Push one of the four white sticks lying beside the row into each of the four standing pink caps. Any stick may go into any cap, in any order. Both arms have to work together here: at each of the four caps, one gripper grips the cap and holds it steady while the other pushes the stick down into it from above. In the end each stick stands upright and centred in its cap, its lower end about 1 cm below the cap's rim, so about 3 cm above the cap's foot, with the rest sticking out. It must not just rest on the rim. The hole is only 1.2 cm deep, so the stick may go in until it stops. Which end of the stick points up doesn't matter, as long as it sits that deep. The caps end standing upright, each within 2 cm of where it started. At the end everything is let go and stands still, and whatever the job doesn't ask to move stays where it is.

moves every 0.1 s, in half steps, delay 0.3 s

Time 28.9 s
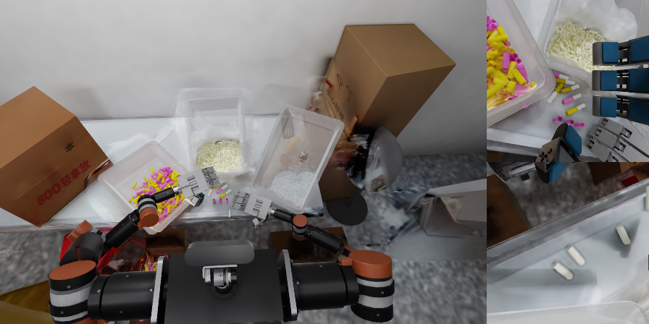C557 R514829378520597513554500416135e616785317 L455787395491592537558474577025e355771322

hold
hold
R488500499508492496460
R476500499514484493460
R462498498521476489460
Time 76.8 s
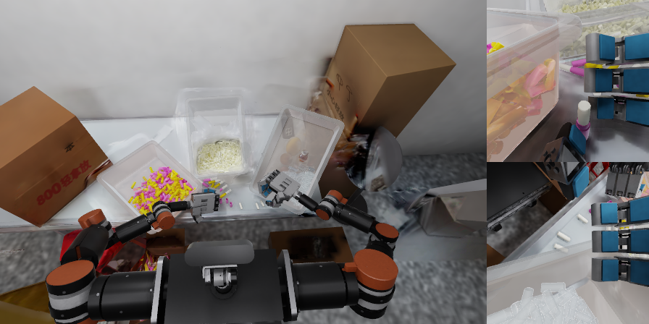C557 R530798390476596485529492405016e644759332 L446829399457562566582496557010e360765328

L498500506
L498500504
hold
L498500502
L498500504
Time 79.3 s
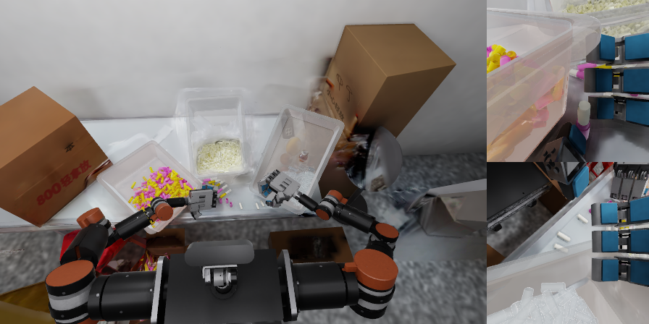C557 R530798390476596485529492405016e644759332 L443830403457562566582496557010e361763329

hold
hold
hold
hold
R496502496505494490540 L498500500500498500514
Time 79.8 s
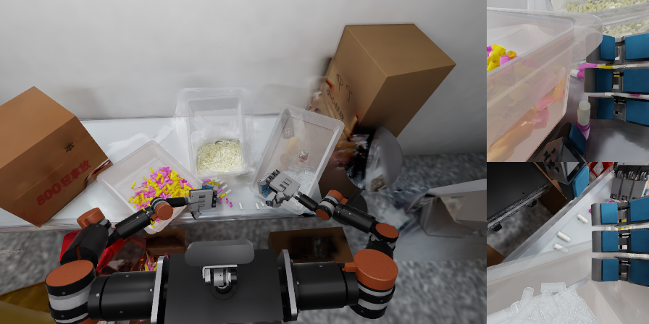C557 R530798390476596485529492405016e644758332 L443830404457562566582496557010e361763329

R494506492507488480540 L498500498500498500514
R493508486512482473540 L496502496500500500507
R491512483516478467540 L494500496
R489512483516478465540 L503500482
R489510483516478465524 L514500469
R487512485516476467510 L518500465
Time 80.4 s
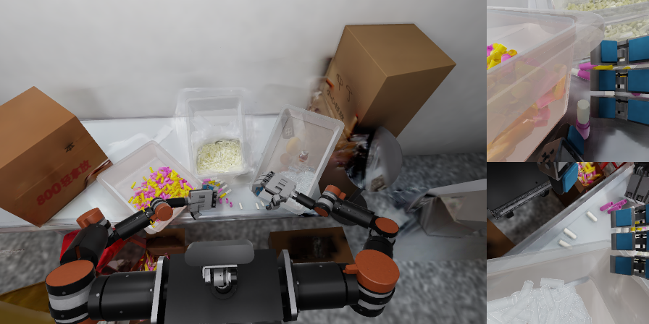C557 R528800387497600491539493408082e641752338 L442830403456562565581496558019e360764329

R489514487516476467500 L518500465
R482524501520478467500 L518500465
R486520507507480488500 L511500479
R487526515506474492500 L511500479
R487550543513462491500e428678424 L514500475
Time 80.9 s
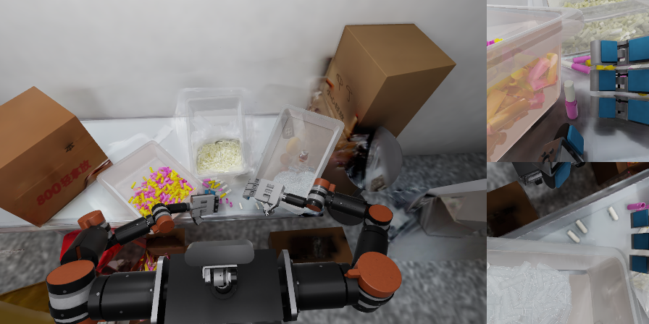C557 R526804384527596510553493416105e634746345 L446830395456562565581497558020e359766327

R471570556516448495500e392668429 L514500475
R464574558516446499500e385628447 L513466481493494488500
R459576554516448505500e384588465 L515434487485490475500
R464564532509464509500e413556475 L512420495484486469500
R475550511504484508500e447534481 L510416499482484467500
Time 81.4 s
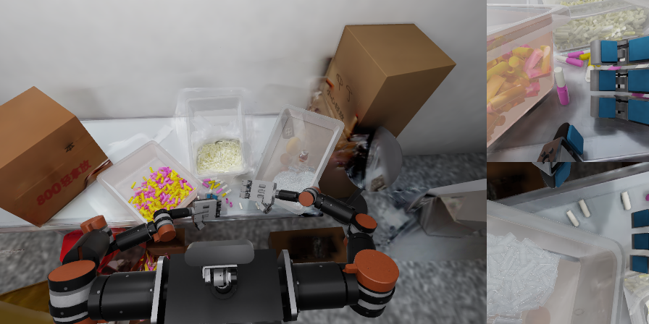C557 R525812393538589527567494426106e624761342 L449829390457563564581496559020e359770323

R490522497 L508416500482486467500
R498504498 L508414500482486467500
L508426500484488471500
L506440498487490477500e486494499
L504456498491492483500
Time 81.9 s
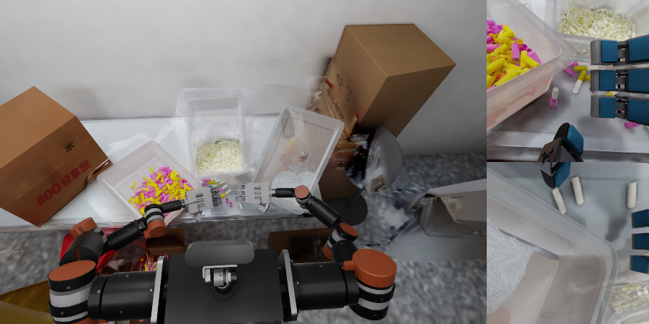C557 R520823399529588539580500440106e609772337 L452808388471584546570485570020e354770322

L502470500495496490500
L502484498496498494500
L502494500
hold
hold
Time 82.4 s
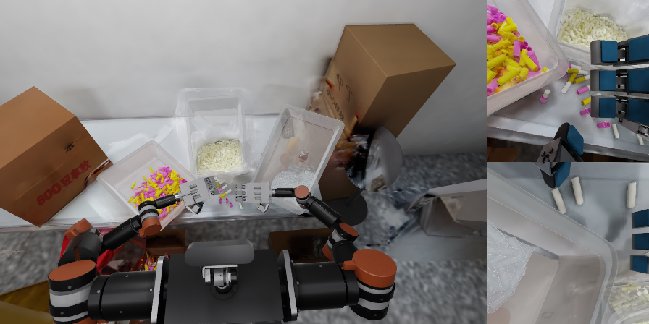C557 R520823399529588539580500440106e609772337 L453796388483592536561481577020e351769321

hold
hold
hold
hold
hold
R500506502
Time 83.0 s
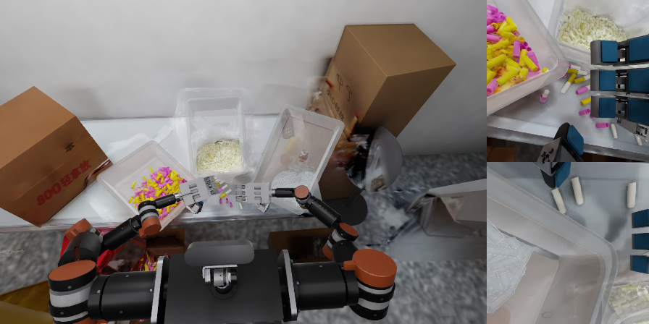C557 R520823399529588539580500440106e609773337 L453796388483592536561481577020e351769321

R500514504
R502518504
R502520502
R502516496
R503510490
R505504482
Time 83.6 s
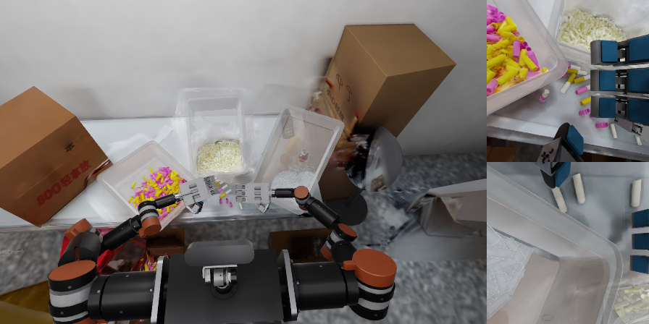C557 R520826400529587539580500440106e608773336 L453796388483592536561481577020e351769321

R507502476
R510502473
R512502471
R510502475
R507502478
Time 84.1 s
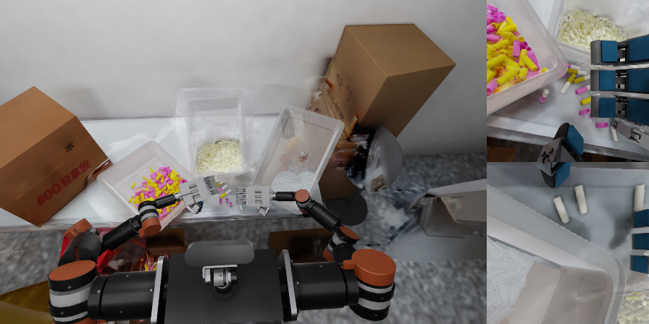C557 R521827395529588539580500440106e611775334 L453796388483592536561481577020e351769321

R507502484
R505502490
R502500496
hold
hold
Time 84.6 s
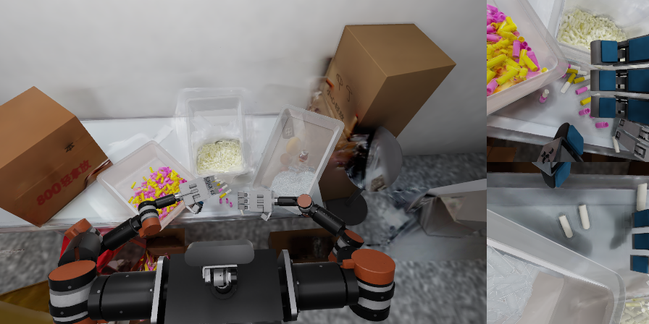C557 R523828390529588539580500440107e615777331 L453796388483592536561481577020e351769321

hold
R502500496
R502500492
R502502492
R502502494
R502500496
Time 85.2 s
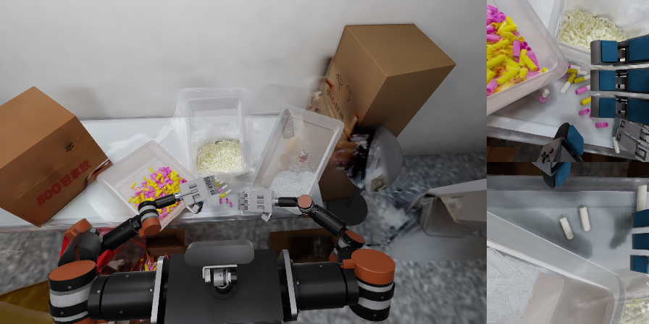C557 R523827389529588539580500440107e616777330 L454796388483592536561481577020e351769321

R502500496
hold
hold
R498496504
R498494506
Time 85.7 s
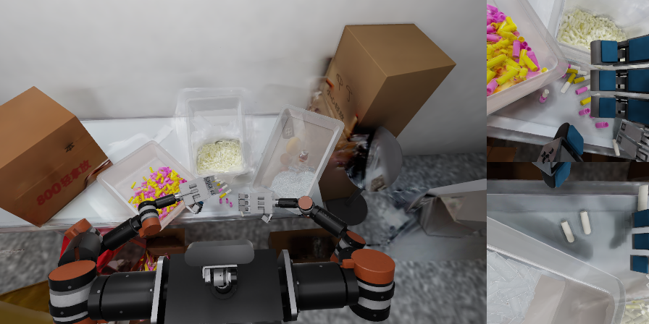C557 R524828388529588539580500440107e617777330 L454796388483592536561481577020e351769321

R498484506
R498476504
R500474504
R502478502
R502488500
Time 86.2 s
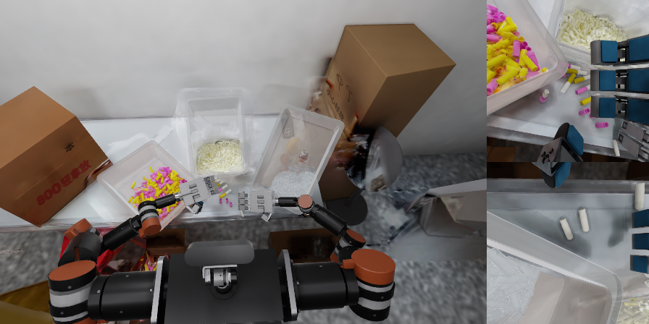C557 R523825388529588538580500440107e617776331 L454796388483592536561481577020e351769321

hold
hold
hold
R488500495510492497460
R477500491520484493460
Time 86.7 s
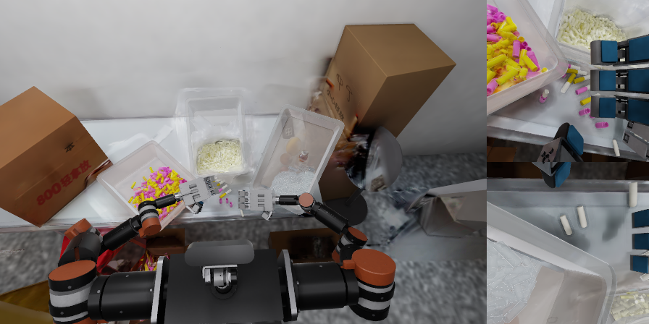C557 R523822389529588539580500440107e619774333 L454796388483592536561481577020e351769321

R465500484529476492460
R459500479535472490460
R457506477537472490500
R457510475537470490500
R460522474537470488500
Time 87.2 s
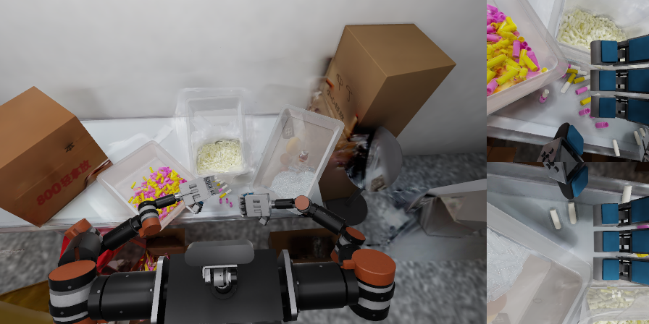C557 R517822386526575561589506455015e616775333 L454796388483592536561481577020e351769321

R462532474537470488500
R464538470535470490500
R466542470535472490500
R475540482531476490500
R482536493525480491500
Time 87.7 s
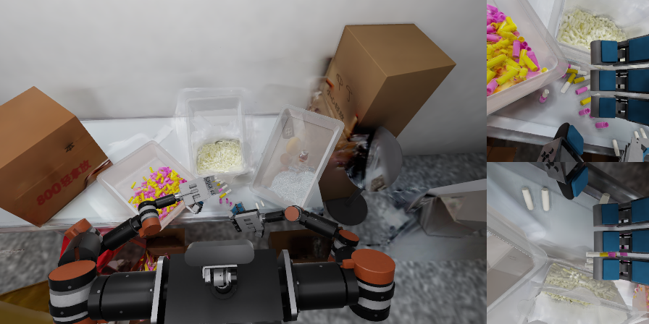C557 R506828380510545589599507485020e610778330 L454796388483592536561481577020e351769321

R492528504516486495500
R498522508510492497500
R500512506504496498500
hold
hold
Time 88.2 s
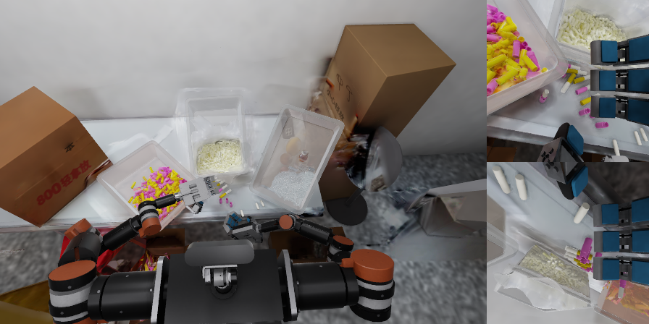C557 R502836379497525597600502502020e606781327 L454796388483592536561481577020e351769321

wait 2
R496502502
R494504506
R493504510
R493502512
R495500510
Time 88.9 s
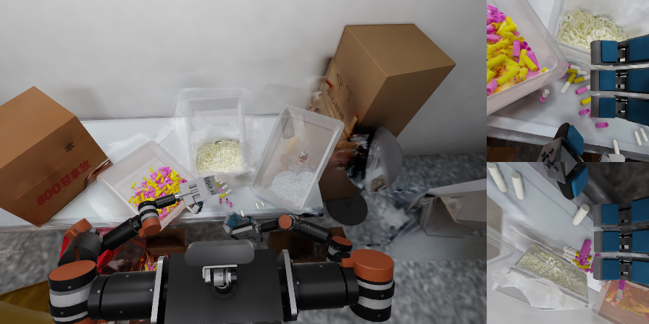C557 R502837379496525597600502504020e605782326 L454796388483592536561481577020e351769321

R498500508e489506491
R498500506e489508489
R496500504
hold
hold
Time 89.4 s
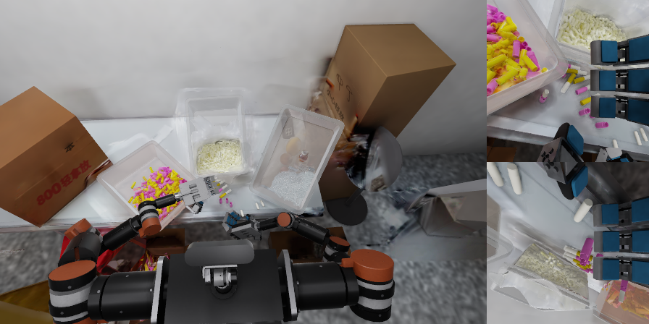C557 R501838382496524597600502504020e602782326 L454796388483592536561481577020e351769321

hold
hold
R498500500500500500490
R496500500502500500490
R496500500
R496500502
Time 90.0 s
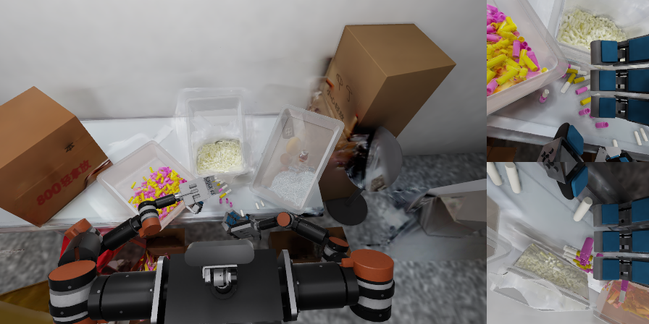C557 R500838382496525597600502504019e601782325 L454796388483592536561481577020e351769321

R498500504
R498500504
R498500504
hold
Re492506492
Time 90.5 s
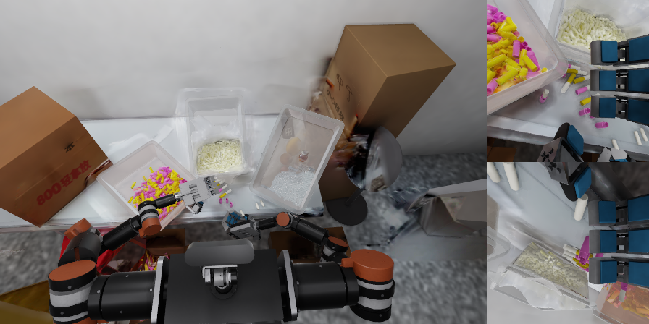C557 R500838383496524597600502504010e600782325 L454796388483592536561481577020e351769321

R498500502e491506491
hold
R500500502
R500502504
hold
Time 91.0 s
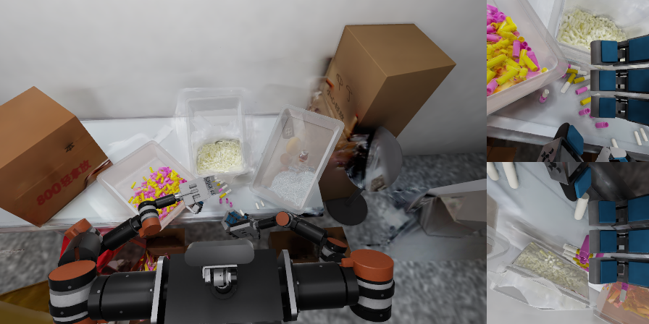C557 R499838383496524597600502503010e599783325 L454796388483592536561481577020e351769321

hold
hold
hold
hold
hold
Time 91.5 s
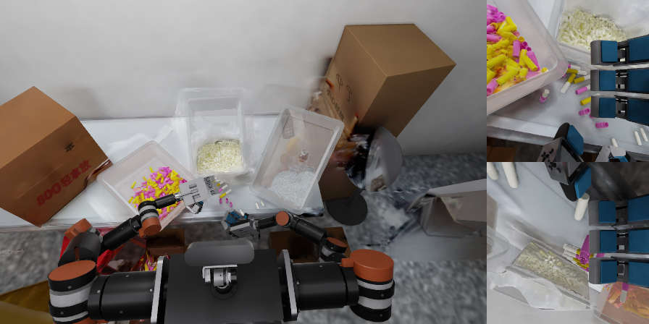C557 R499838384496524597600502504010e599783325 L454796388483592536561481577020e351769321

hold
hold
R500500500498500500494
R500500500498500500494
hold
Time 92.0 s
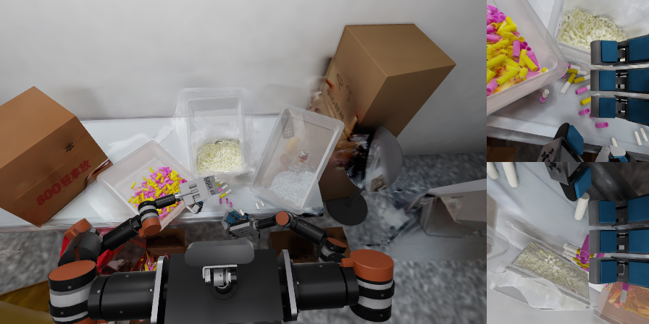C557 R499838384496524597600502504010e599783325 L454796388483592536561481577020e351769321

R500500500500500500506
R500500500500500500505
hold
R500500500500500500505
R500500500500500500506
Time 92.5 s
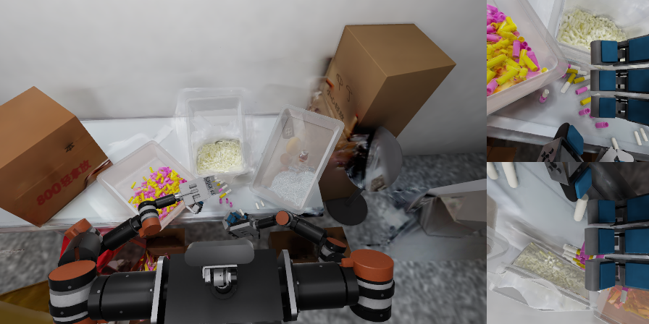C557 R499838384496524597600502504002e599783325 L454796388483592536561481577020e351769321

R500500500500500500505
R500500498500502500500
R500500496500506500505
R500500496500510500506
R500500494500512500505
R500500494500510500500
R500500496502510500505
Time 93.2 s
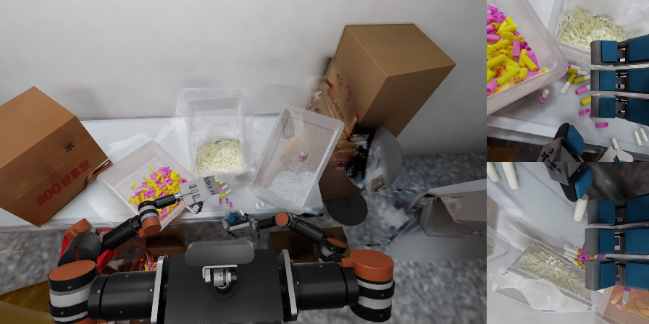C557 R499838384499524597600502500003e599783324 L454796388483592536561481577020e351769321

R500500498502508500505
R500500498500506500505
R500500498500504500505
R500500498500500500506
R500500500500500500506
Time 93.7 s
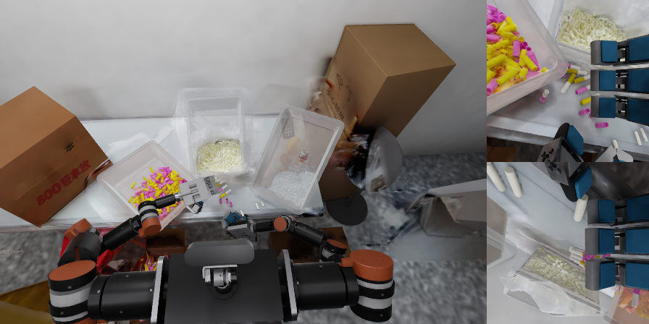C557 R499838383508524597600502491003e599784323 L454796388483592536561481577020e351769321

R500500500500502500506
hold
hold
hold
hold
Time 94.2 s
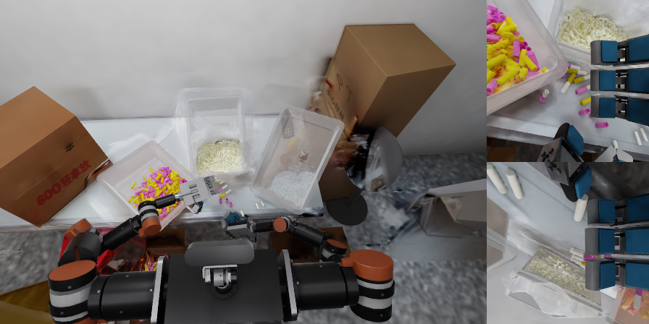C557 R499838382509524597599502490003e599784323 L454796388483592536561481577020e351769321

R504500500498496500513
R506500500498490500513
R504500504498488500506
R500500504496484500500
R498498504496488502500
R498498506496492502500
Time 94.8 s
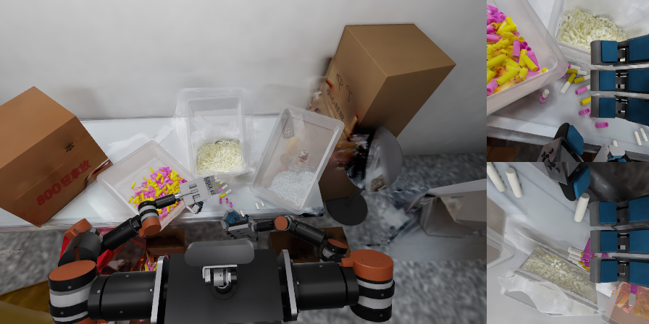C557 R500838382504525597600501495013e600783324 L454796388483592536561481577020e351769321

R498500504498494500500
R500500506
hold
hold
hold
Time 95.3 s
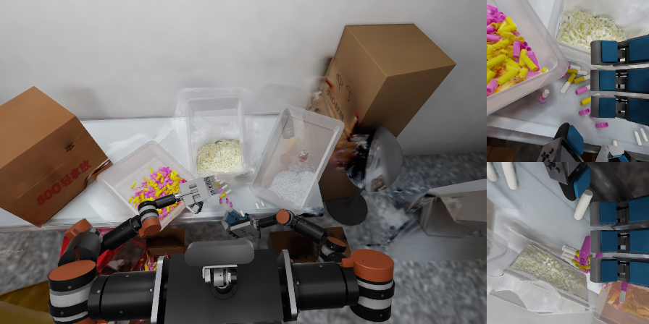C557 R499838383495527596600502504013e599782326 L454796388483592536561481577020e351769321

hold
hold
R500500500500498500491
R500500500500498500491
hold
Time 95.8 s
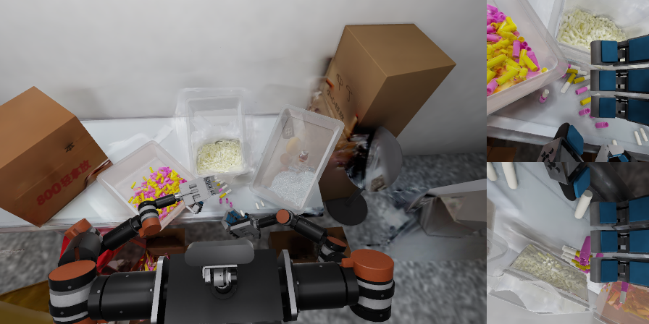C557 R499838384495527596600502505013e598782326 L454796388483592536561481577020e351769321

R500500500500500500506
R500500500500500500505
R498500500500500500505
R500500500500500500505
R500500500500500500505
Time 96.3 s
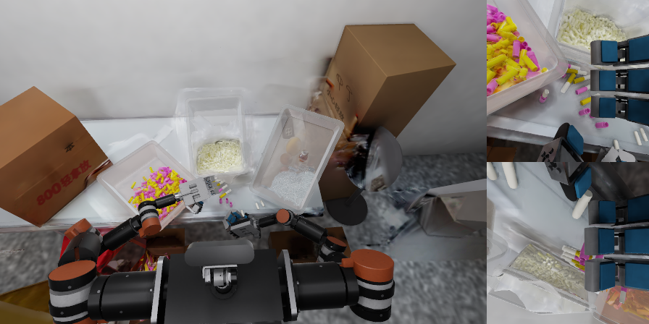C557 R499838384495527596600502505003e599782326 L454796388483592536561481577020e351769321

hold
R500494498 L500500500500500500505
R500488496 L500500500500500500506
R501468490490510505500
R501448486477520513500
R505442488473524516500
R510446493469528518500
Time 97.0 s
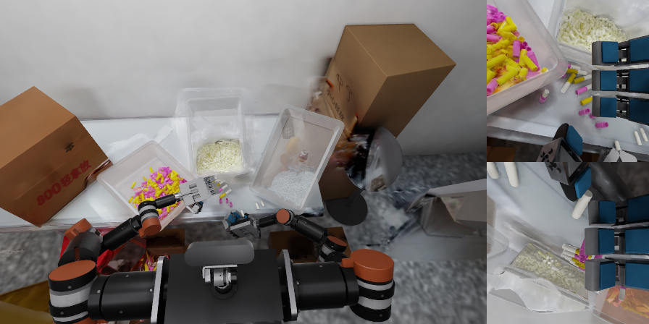C557 R499834382498531595600504501003e600782326 L454796388483592536561481577024e351769321

R518458501467530520500 Le490486507
R524466507469530520500 Le489484509
R526472508467530518500
R527472510467530518500
R527472512467530518500
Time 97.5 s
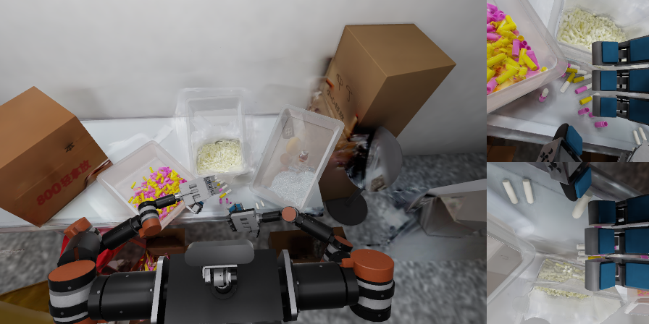C557 R502822381512556582595516475003e606782326 L454795388483592536561481577025e351768322

R527472510467530518500
R527472510469530520500
R527472510469530520500 Le492486508
R527474510467530518500 L518514505502502504500e511486515
R527472510467530518500 L535528510504504508500
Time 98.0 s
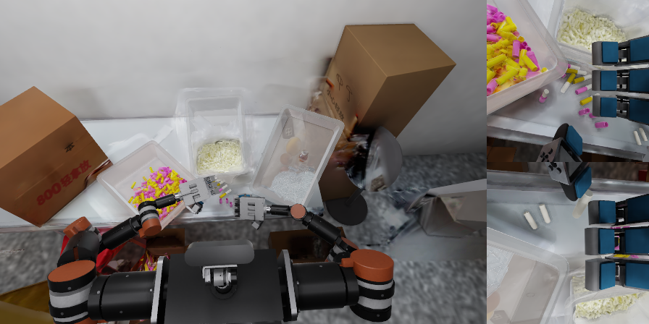C557 R509815383520582554580518443003e612782325 L454795388483592536561481577025e351767323

R527472510467530518500 L557540513501504510500
R527474512469530518500 L571550516501506512500
R529474512469530516500 L575552517503508512500
R529474510467530516500 L573552518503506512500
R531472514469530516500 L575552519501506514500
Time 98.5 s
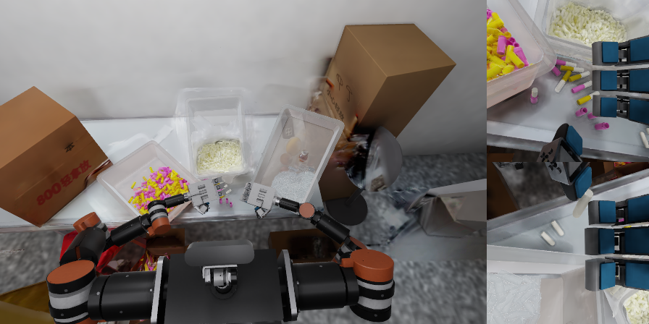C557 R516807385513597518557508418003e621779326 L462803391478590538564484575025e360766327

R531474514471530516500 L575552519501508514500e598442536
R535478514471530514500 L557544517503506510500
R533478510467530516500 L539540512502502508500
R526478508471524514500 L520536505
R520482505477520513500 L504530500498500502500
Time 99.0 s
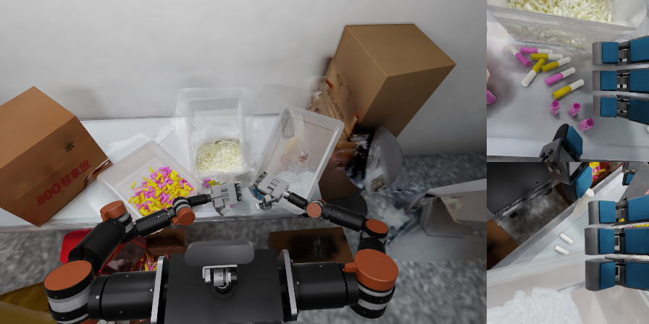C557 R523799387495599485531487406003e636760337 L481818396470585543571491569026e382758334

R514488505483516509500e509508489 L496518504
R510492503488510505500e505516486 L496504504
R502494498492506504500 L496500504
L494502506
L494502506
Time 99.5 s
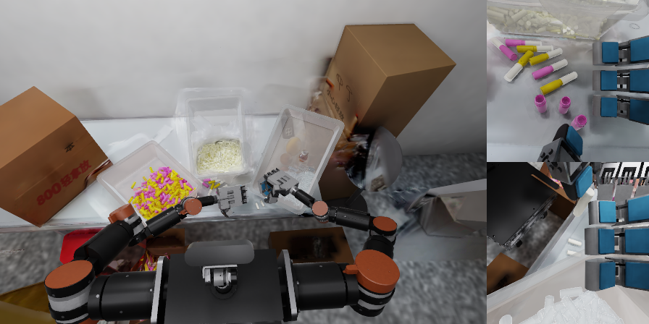C557 R529795389480592466515469406003e642754337 L486825396468584543573493568026e393759332

L496502504
L498500504
hold
hold
hold
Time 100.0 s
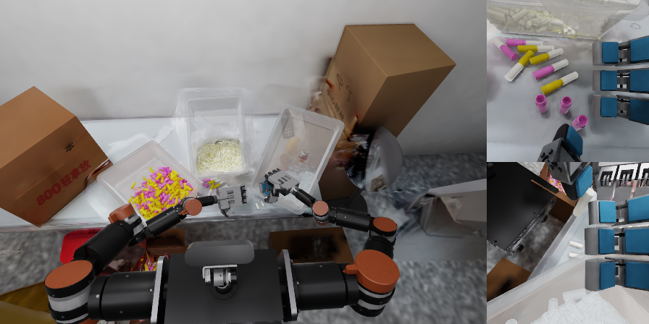C557 R529794389478591464514467407003e642754337 L485825396467584543573493568026e393759332

hold
L500506502
L500512502
L502516500
L502518500
L504516500
L504514502
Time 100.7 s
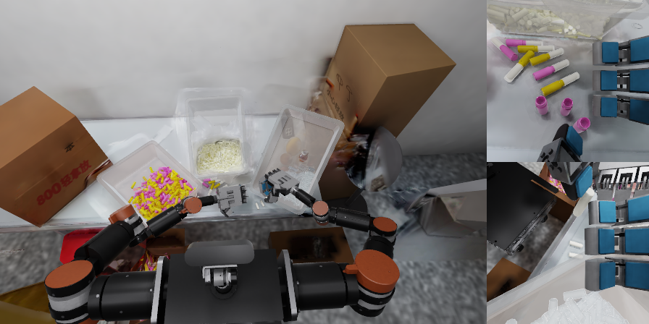C557 R529794389478591464513467407003e642754337 L485826397467584544573493568026e394760332

L506510502
L506508502
L504506502
L504504500
hold
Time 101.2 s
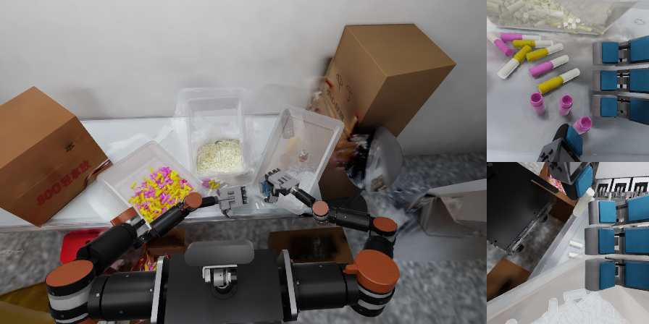C557 R529794389478591464513467407003e642754337 L486830398467584544573493568026e399760330

hold
hold
hold
L500500500500500500483
L500500500500500500483
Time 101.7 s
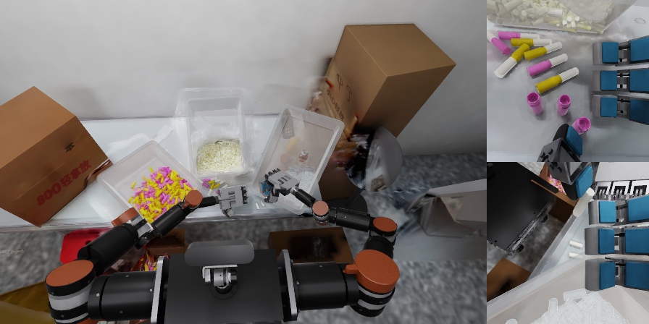C557 R529794389478591464513467407003e642754337 L486831398467584543573493568026e401760330

hold
hold
hold
hold
hold
